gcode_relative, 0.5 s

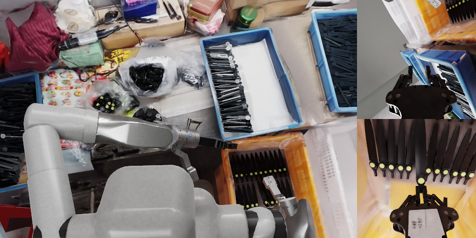R 60 -438 -224, 7 3 -100, 24 -97 -1, 6. L 258 -224 159, -4 -88 -47, 44 41 -80, 27. Camera 25 -38 1141, 32 -2 -95, -3 -100 1

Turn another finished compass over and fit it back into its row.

T1 G91 G1 X-6.9 Y0.7 Z-23.4 A-0.8 B0.8 C-5.9 S0.0
T2 G91 G1 X0.3 Y0.1 Z-0.1 A0.0 B0.0 C0.0 S28.2
